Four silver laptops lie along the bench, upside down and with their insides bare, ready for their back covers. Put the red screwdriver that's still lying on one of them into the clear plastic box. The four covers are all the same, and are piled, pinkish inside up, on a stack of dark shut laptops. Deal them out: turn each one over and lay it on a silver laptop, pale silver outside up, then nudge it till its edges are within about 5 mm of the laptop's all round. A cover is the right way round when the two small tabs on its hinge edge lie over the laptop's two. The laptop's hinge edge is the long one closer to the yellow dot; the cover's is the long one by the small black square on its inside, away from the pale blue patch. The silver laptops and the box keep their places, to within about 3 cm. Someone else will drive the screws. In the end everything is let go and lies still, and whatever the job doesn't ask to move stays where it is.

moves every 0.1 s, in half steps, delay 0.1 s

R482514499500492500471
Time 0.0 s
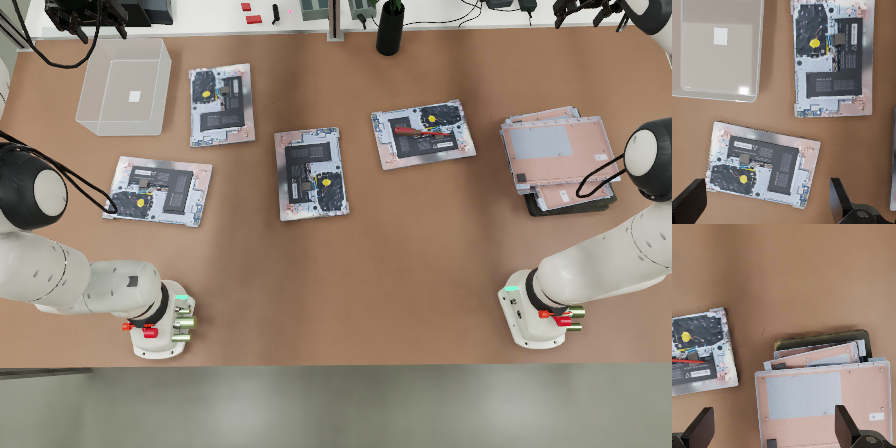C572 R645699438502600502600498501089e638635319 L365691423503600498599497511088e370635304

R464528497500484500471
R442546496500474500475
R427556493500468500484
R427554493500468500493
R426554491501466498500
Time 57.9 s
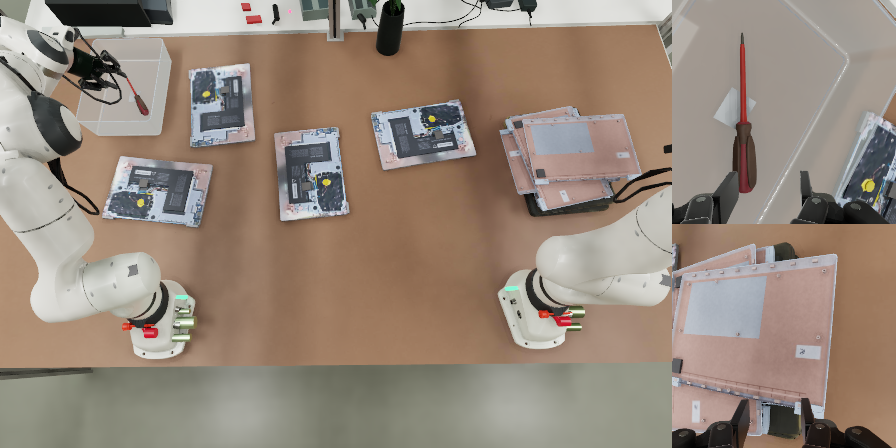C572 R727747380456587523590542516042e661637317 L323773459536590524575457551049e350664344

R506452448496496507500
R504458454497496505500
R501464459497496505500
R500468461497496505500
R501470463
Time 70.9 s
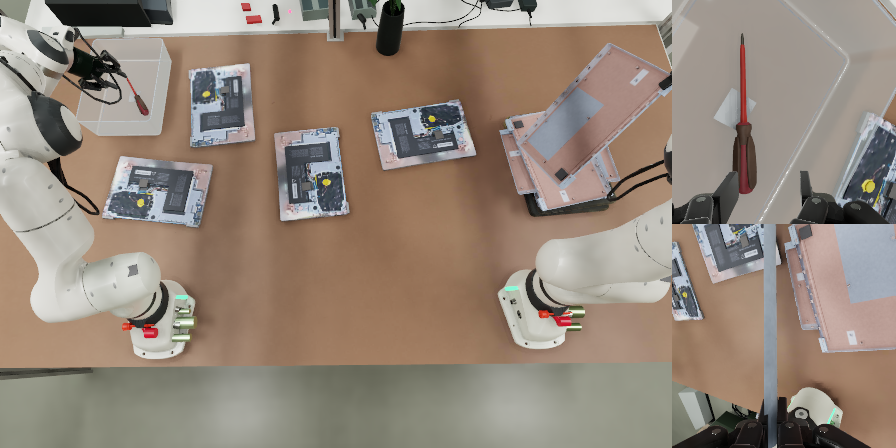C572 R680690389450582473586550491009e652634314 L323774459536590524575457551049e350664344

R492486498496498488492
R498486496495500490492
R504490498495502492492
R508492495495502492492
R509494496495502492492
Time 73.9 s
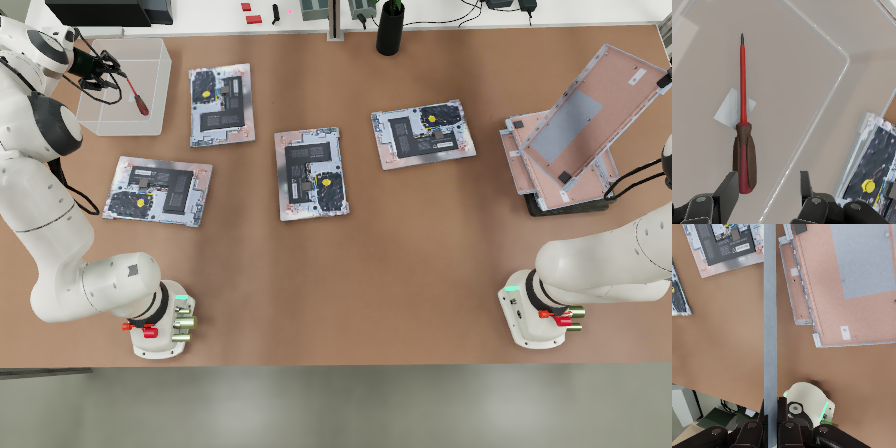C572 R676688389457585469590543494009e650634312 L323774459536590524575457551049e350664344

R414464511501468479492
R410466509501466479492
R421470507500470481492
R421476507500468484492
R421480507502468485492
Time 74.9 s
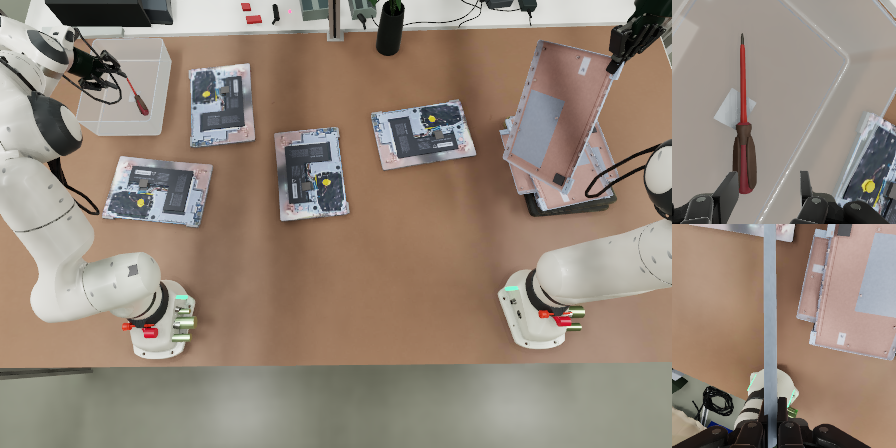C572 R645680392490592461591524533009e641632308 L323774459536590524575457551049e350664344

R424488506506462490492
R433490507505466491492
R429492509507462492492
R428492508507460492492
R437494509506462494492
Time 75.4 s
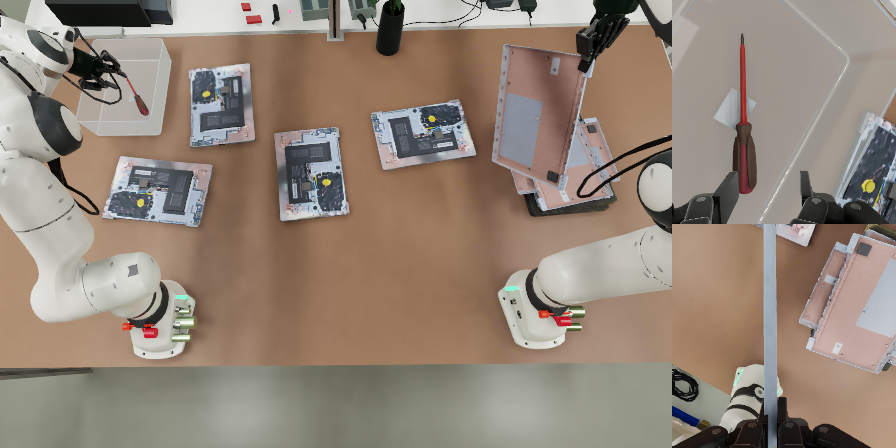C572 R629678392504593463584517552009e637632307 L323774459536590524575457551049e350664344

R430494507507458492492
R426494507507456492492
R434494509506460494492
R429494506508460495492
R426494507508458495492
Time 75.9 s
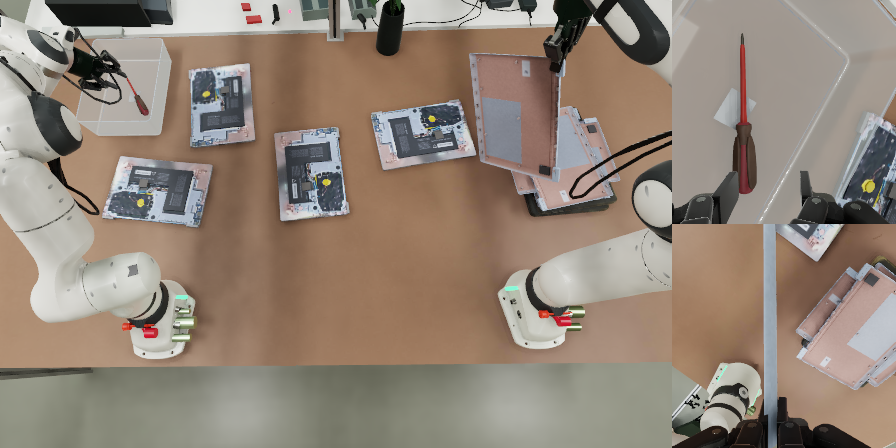C572 R612677391518594471569509572009e634632305 L323774459536590524575457551049e350664344

R435494508507460497492
R430494504508458495492
R425496504508456495492
R433496507507460497492
R426496502507460497492
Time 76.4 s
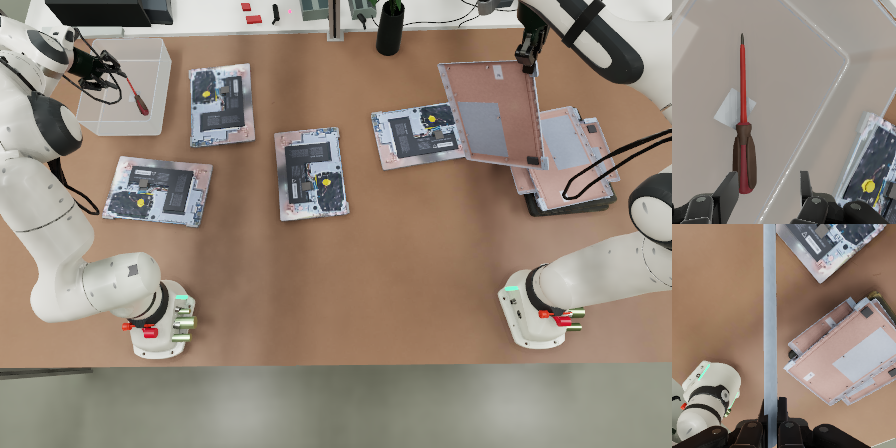C572 R597676389527595481551503586009e631632304 L323774459536590524575457551049e350664344

R424496503509458496492
R431498506509460496492
R426498502509460496492
R421500499509458496492
R429502502509462496492
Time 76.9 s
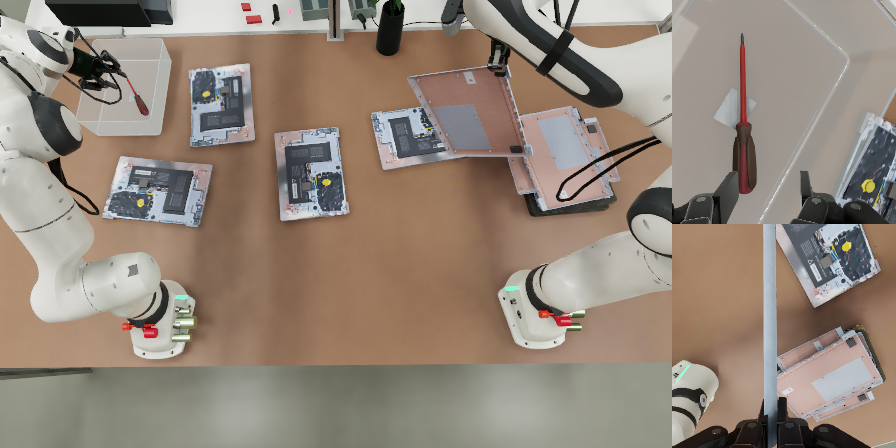C572 R582675387531595494530495595009e628632302 L323774459536590524575457551049e350664344

R423504500511460497492
R421508499511458497492
R427510501511462497492
R425512497513462498492
R421514495515460498492
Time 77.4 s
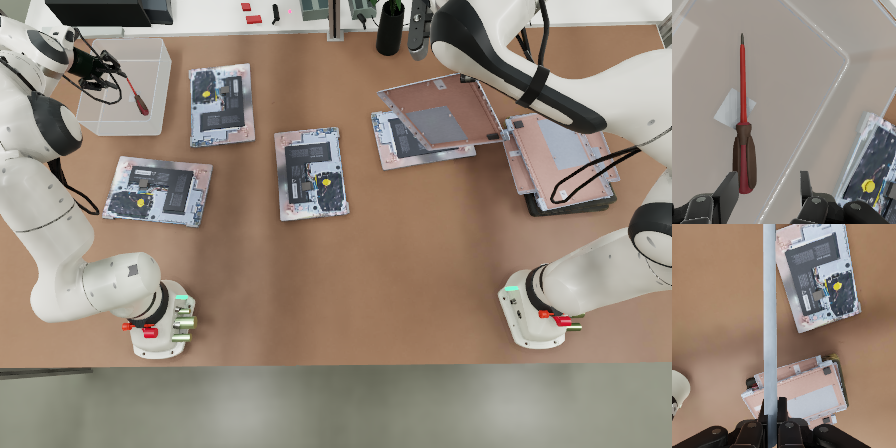C572 R568675385532594508511488599009e627632300 L323774459536590524575457551049e350664344

R429514495515462498492
R427516489517462499492
R426518488519462500492
R433518490519466500492
R433524488521466501492
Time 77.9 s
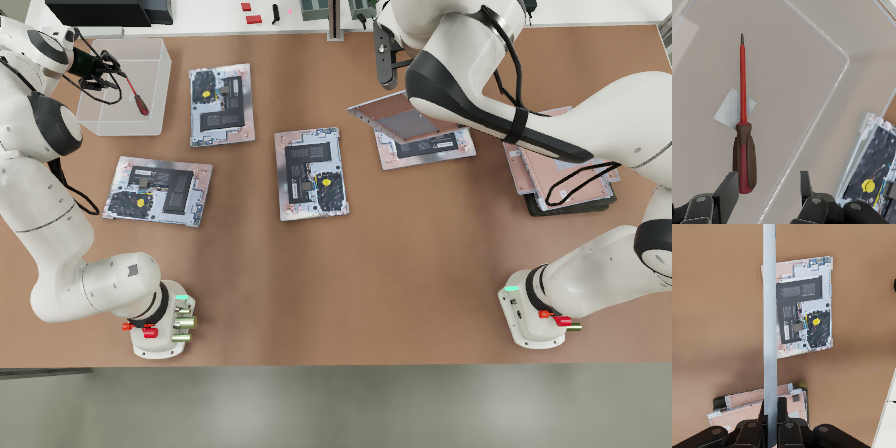C572 R551677381527593525490476597009e626631297 L323774459536590524575457551049e350664344

R431528487522466502492
R434530489521468503492
R436538487525470505492
R436544487526472507492
R442546488526476507492
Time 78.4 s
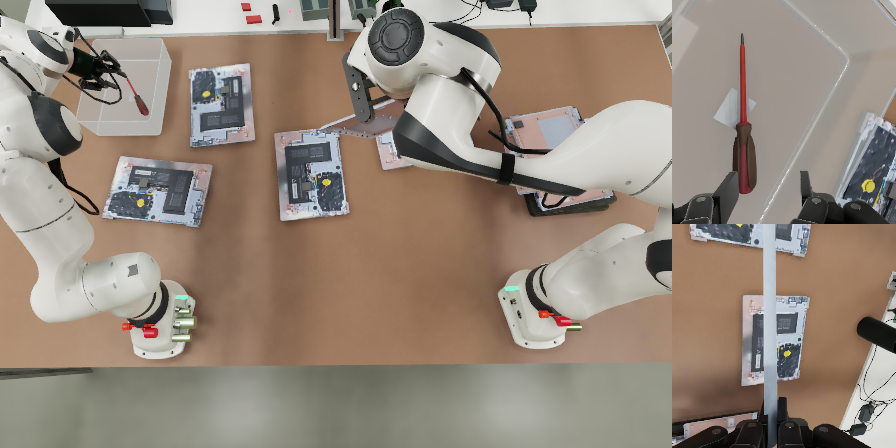C572 R534681377515588544471461588009e627631292 L323774459536590524575457551049e350664344

R444556485527480509492
R445564486528482512492
R447566487530482513492
R452574487530484513492
R456578488528486515492
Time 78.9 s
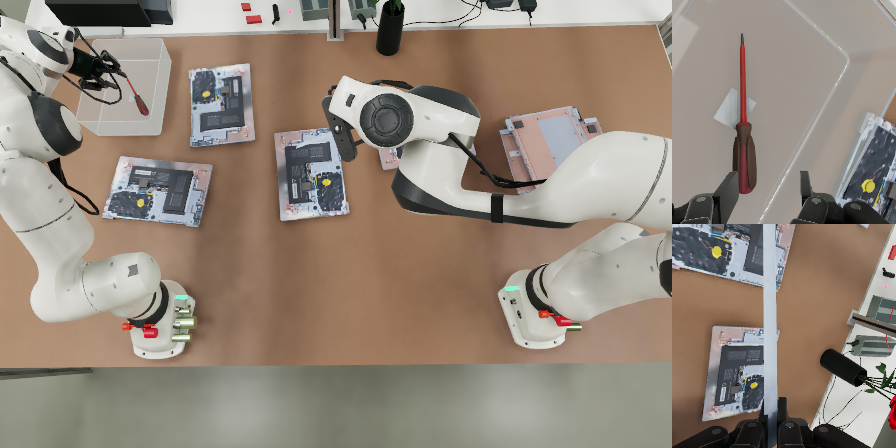C572 R522690373503581559464446576009e629631288 L323774459536590524575457551049e350664344

R461580488527486516492
R464584490527488516492
R467586492527490516492
R475576495523492516492
R474580496520494517492
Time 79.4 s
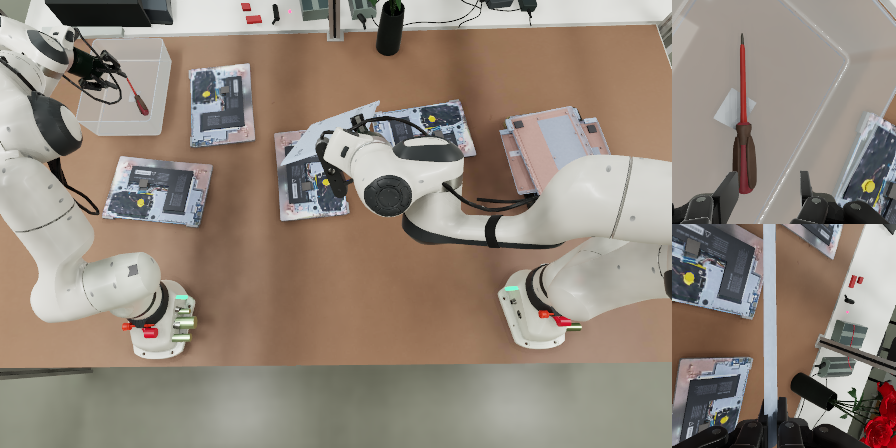C572 R512706369489567573465428560009e629631286 L323774459536590524575457551049e350664344

R473586502520494517492
R480568509513496513492
R479576508513496513492
R476580509515498514492
R479564511512498512492
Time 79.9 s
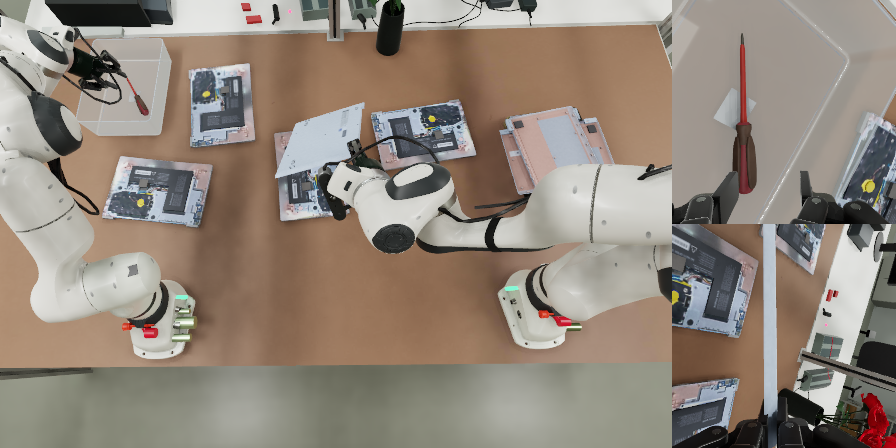C572 R509717367481557580468419550009e626631288 L323774459536590524575457551049e350664344

R479578508511498513492
R481582512512500514492
R485568514512500512492
R487578513514502511492
R487582513518502513492
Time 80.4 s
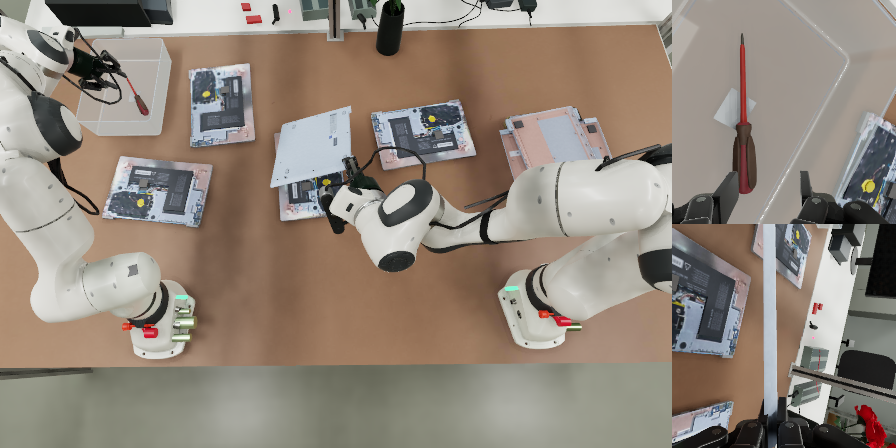C572 R505731365472548583474413541009e619633296 L323774459536590524575457551049e350664344

R487578513517502515492
R486590508517502515492
R486596508517502515492
R486596508519502516492
R486602508519500516492
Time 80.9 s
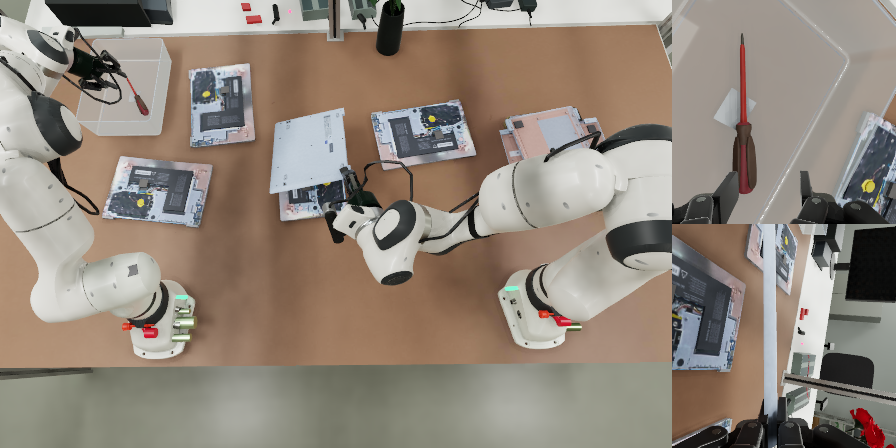C572 R503745365467536588482407531009e609638305 L323774459536590524575457551049e350664344

R489604510520500517492
R492600514519502516492
R495586516515502514492
R495574516513504510492
R494558517509504508492
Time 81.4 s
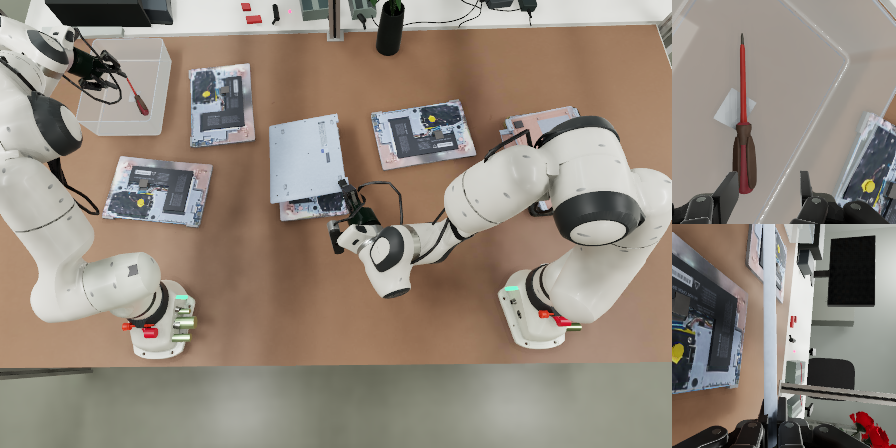C572 R503761364463525589489403523009e597646315 L323774459536590524575457551049e350664344

R492546516509504505492
R494538517509504505492
R496532519509504505492
R497526517507504504492
R499524518506504501492
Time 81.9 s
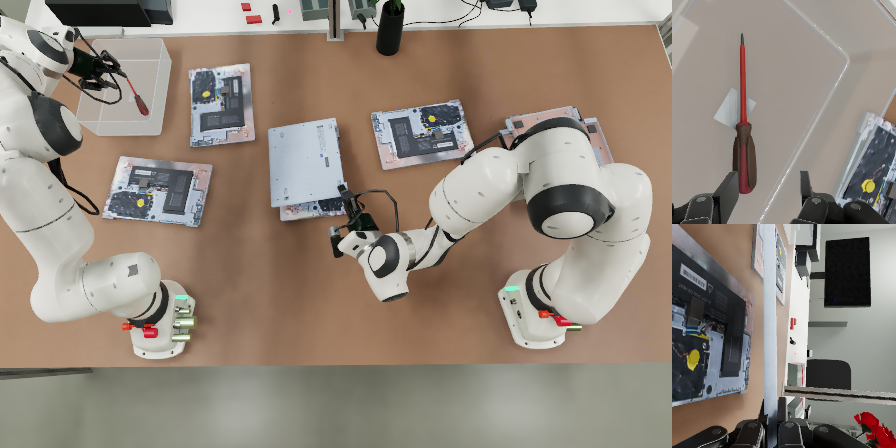C572 R502769364462522590492402520009e591652319 L323774459536590524575457551049e350664344

R499522518506504501492
R499522518506504501492
R500522519506504501492
R501518517506506501492
R501512517506506501492
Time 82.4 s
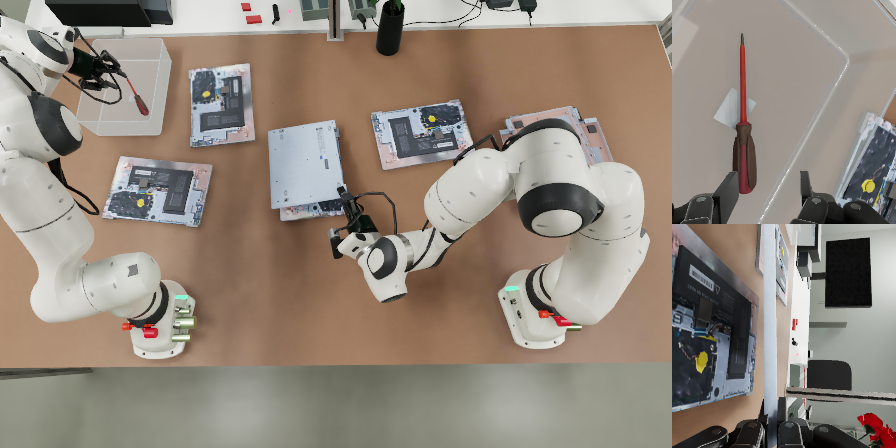C572 R502771364462521590492402520009e589654320 L323774459536590524575457551049e350664344

R501508517506504501492
R501506517504504500492
R501504517504504500492
R501504517504504500492
R502504515504504500492
R504504516504504500492
R504504516504504500492
R504504516504504500492
R504504516504504500492
R504504516504504500492
R503504514504504500492
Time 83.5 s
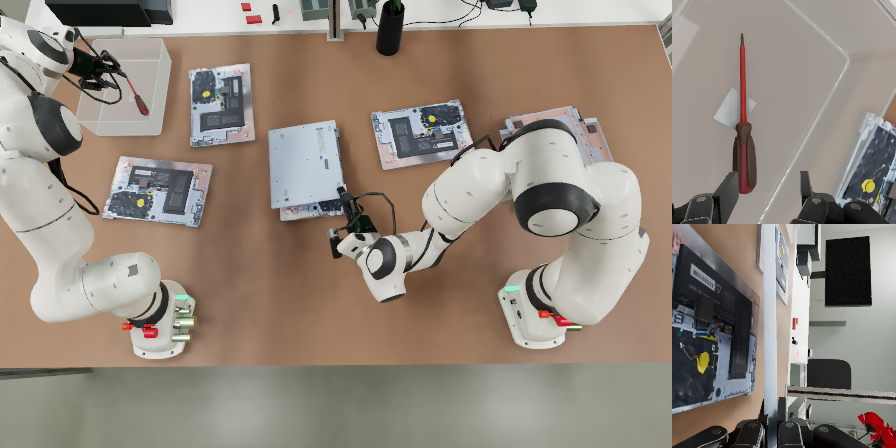C572 R502772365463521590492402519009e588656320 L323774459536590524575457551049e350664344

R501504510
R498504503
hold
hold
hold
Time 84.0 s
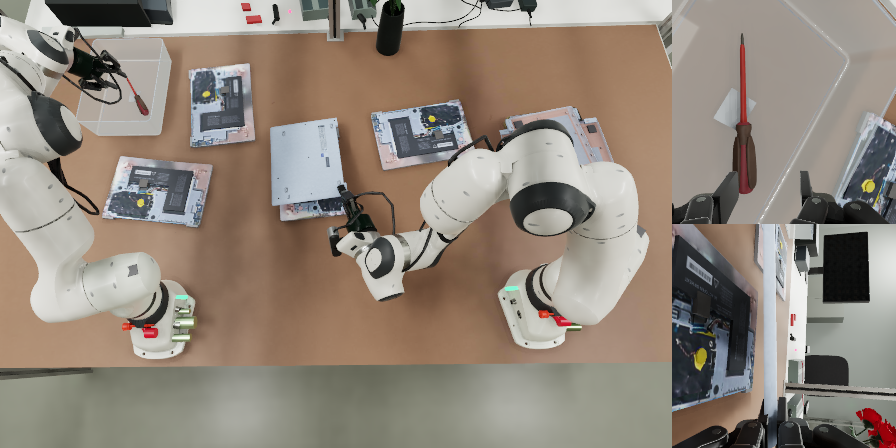C572 R502773366464520591493402518009e587657321 L323774459536590524575457551049e350664344

hold
hold
hold
hold
R501512498 L523496488501508503500
R502524497 L547492477503516507500
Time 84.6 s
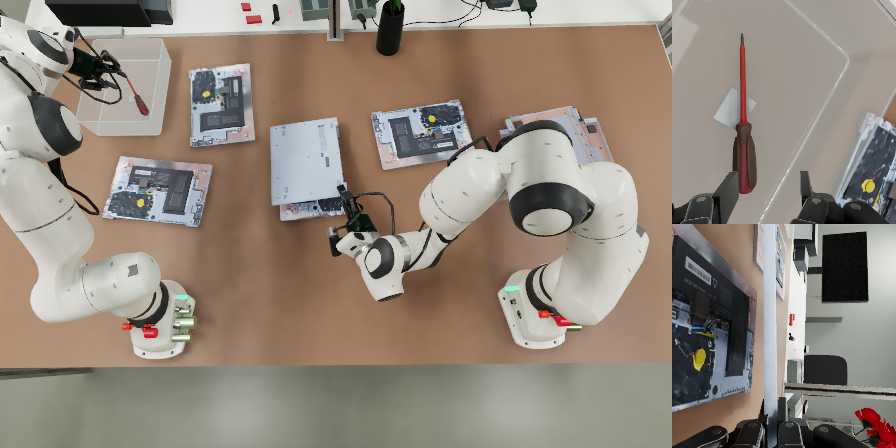C572 R502773366464519591493402518009e586657321 L324773459536590524575457551049e350663343

R503534495 L569486462505524510500
R502538492 L584484450507528516500
R502536492 L581484446508528519500
R502536492 L582484442508528519500
R502536492 L579484438508530519500
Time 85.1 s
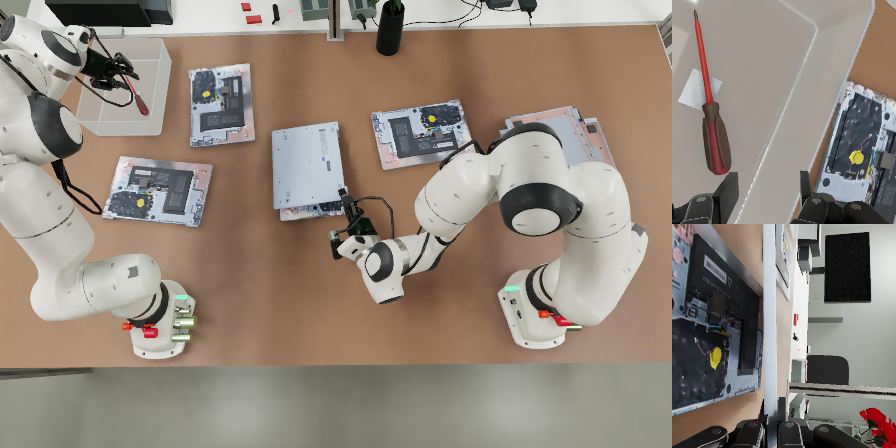C572 R503778365464519591493402518009e584660322 L336771455536591522582458538049e354658340

R502536492 L579484435507532520500
R501528494 L555488447506524517500
R501526494 L557488448506524517540
R502530492 L560488447508526519540
R505536491 L569486443508530519538
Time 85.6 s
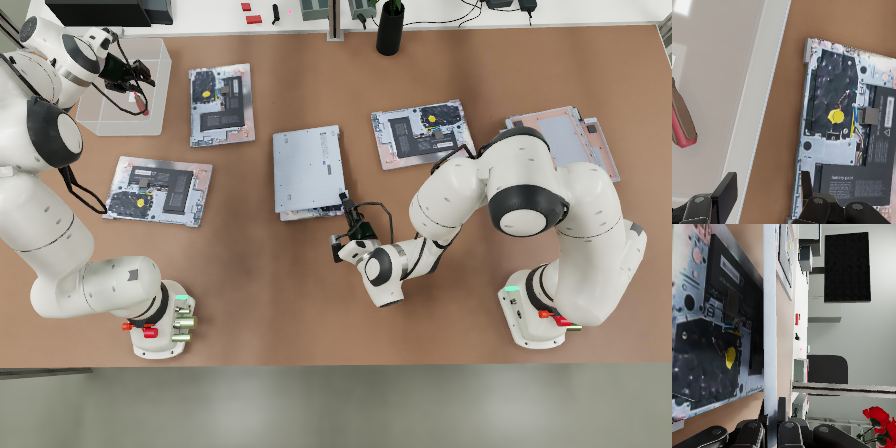C572 R503783364464518591494402517009e581664322 L351768448533592519590463523055e360650333

R505534491 L556488454507522516529
R506536490 L558486453507524516521
R506538490 L559486452507526516512
R507542488495500497492 L567486447509530517500
R509538489495500497492 L553488457508524514500
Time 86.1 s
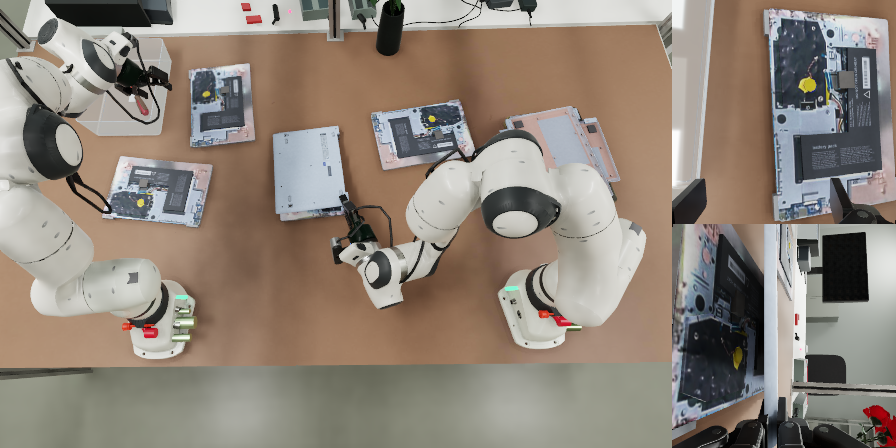C572 R503785364463516592495401515009e579667322 L364766441530594517595469507089e365645326

R508534491494500494492 L557486455507524516500
R508530491494500494492 L558484453507526516500
R508526491494500494492 L568484450507530516500
R507526492494500494492 L554486460506524513500
R508528491486500492522 L557486460508524514500
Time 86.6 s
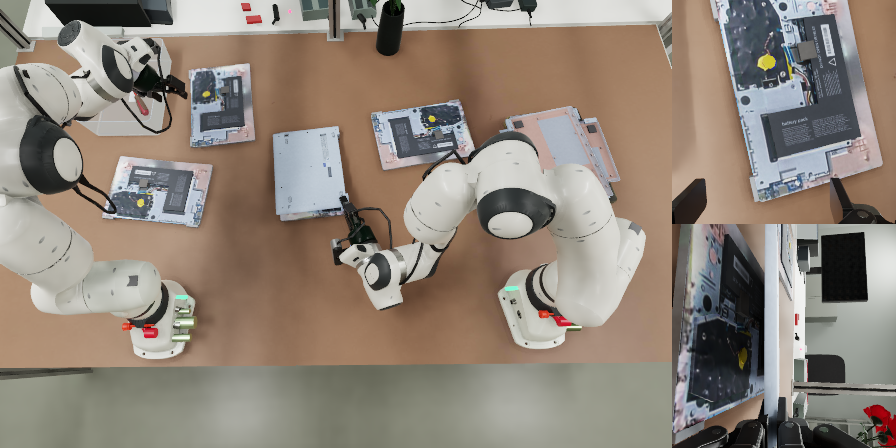C572 R503787363463516592495401515009e578668323 L377763434527595514596475491089e369641320

R508530491480500490522 L558484458508526514500
R509530489473500486521 L567484454507530516500
R509522496477500488512 L552486464506524513500
R513512498476502486500 L557484464507526511500
R513504498474502485500 L558484462509526512500
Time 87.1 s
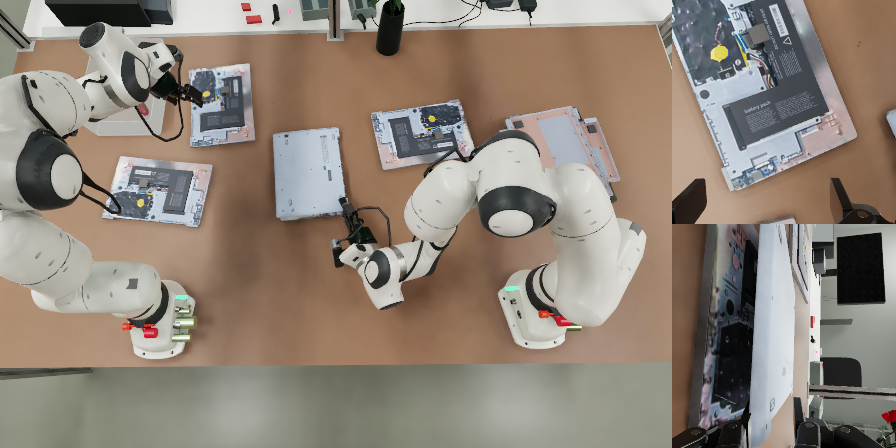C572 R503791362463523590493403522031e578668323 L390761427523597512595480475089e372639314

R513502494471502483500 L568484457508530514500
R513498494476502486500 L554486465507524511500
R516496493474502485500 L558484465507524511500
R519500488473500484500 L559484463507526511500
R521504485469500481500 L569482460506530513500
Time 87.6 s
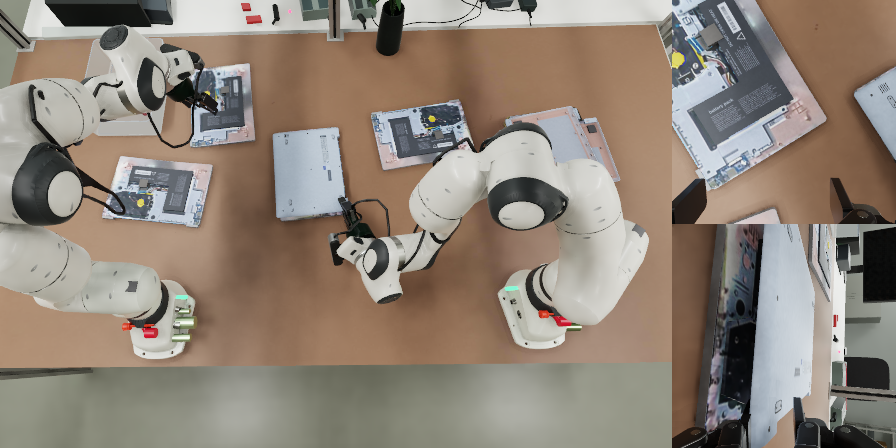C572 R503793362464535587489406533031e582664325 L402758420520597510590486460089e375637309

R520500486475500483500 L555486467505524510500
R526498480474500485500 L558484465505524510500
R528500473474498485500 L560484462503526511500
R533502464473498484500 L571482456503530511500
R530496469478498487500 L555484463501524510500
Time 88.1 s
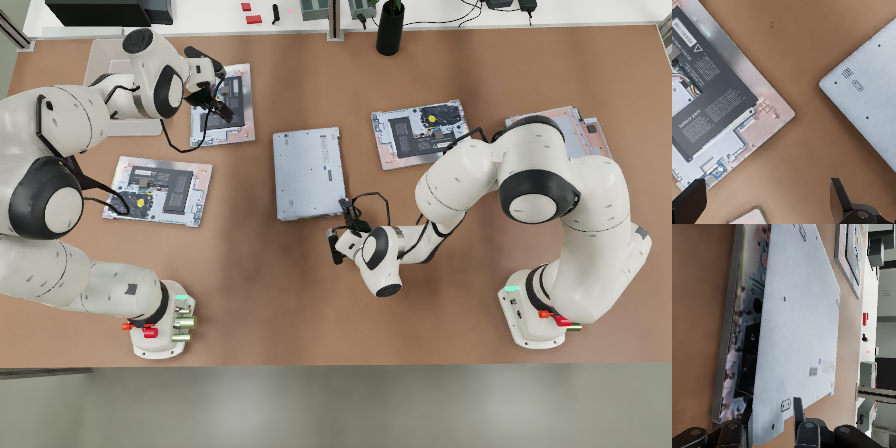C572 R504795361467549581484413546031e586661327 L416756414516598510582492443089e377636304

R535492465482498487500 L559482461501524510500
R536492459487498490500 L560482459501526510500
R540492452487498490500 L569482455503530511500
R536492459489498491500 L556484466502524508500
R539476458491498492500 L558482465501526510500
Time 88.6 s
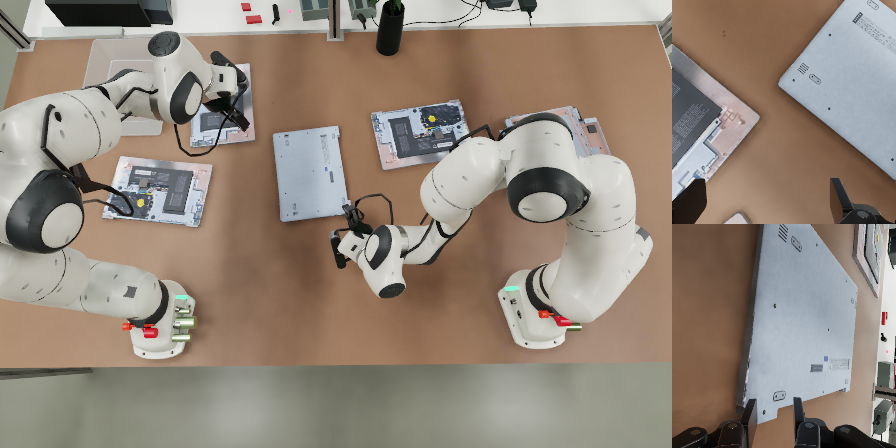C572 R506795356468554578481416550031e588658326 L428753407513599508573496432089e379635302

R541462459492500493500 L561482464501526510500
R545450452492500493500 L571478463500530512500
R540454461494498494500 L559480472500524507500
R540446473489500496500 L563478473500526507500
R541442485483502497500 L565478474499528509500
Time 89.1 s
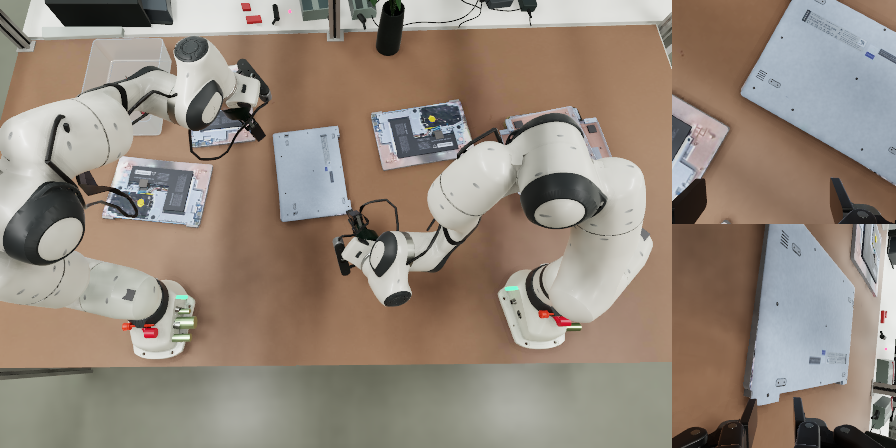C572 R509790351469554578481416551031e592654322 L440751400510599506562499421089e381635299

R545434495479504497500 L574478470498532511500
R542444497481504496500 L562480479499526509500
R552444503479506497500 L567482477500528507500
R561448507473508498500 L572486478498530508500
R565450509471508499500 L572488478498530508500
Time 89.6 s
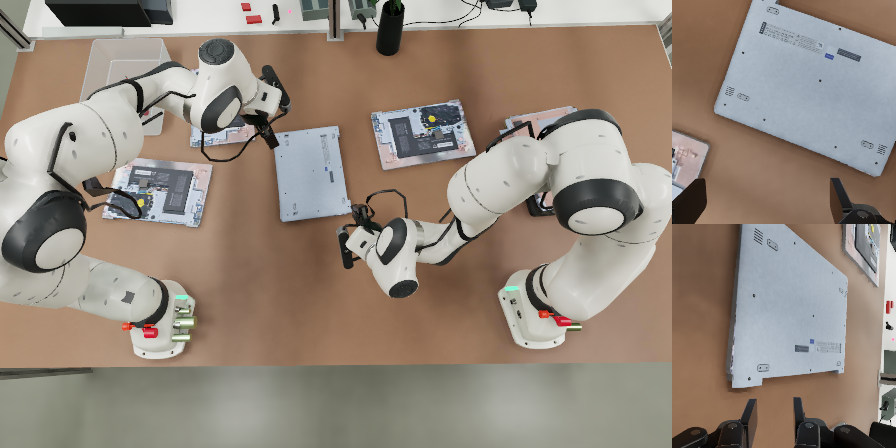C572 R513782352471561574486421560031e601645318 L451748393506600505548501412089e382635298

R576442517469510500500 L575488480498530508500
R584438523467510501500 L576490482498528508500
R579444517472508500500 L562494490497524505500
R582442519474510501500 L542498500498516503500
R586444519474510501500 L524502510498510503500
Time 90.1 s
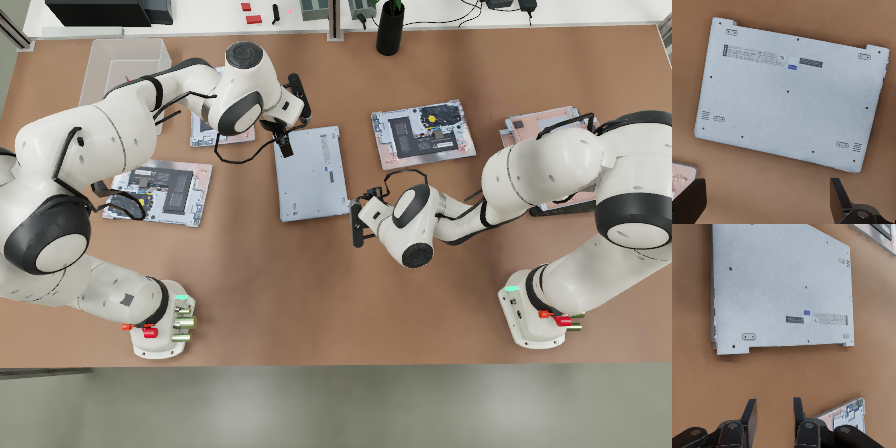C572 R522773358475573564493433574031e613637310 L463745386504600503534502406089e385635299

R578450514477508500500 L512504514498506503500
R578450519477508500500 L510504515
R576450520478508501500 L508504514
R573452518478508501500 L508504514
R570454519482506503500 L508504514
